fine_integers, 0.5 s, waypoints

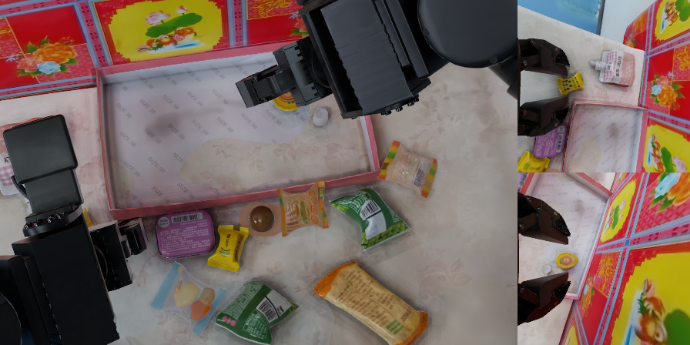R 599 -44 71, 48 15 -86, 31 -95 1, 52. L 467 184 11, 47 7 -88, 15 -99 0, 39. Camera 171 57 790, 41 -7 -91, -16 -99 0
59896,-4356,7114,-29231,-4747,-7886,5198,46700,18394,1111,-30049,-2186,-7515,3868

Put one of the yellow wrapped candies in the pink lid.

59917,-4276,7161,-29250,-4723,-7863,5216,46991,18358,1021,-30062,-2208,-7527,1946
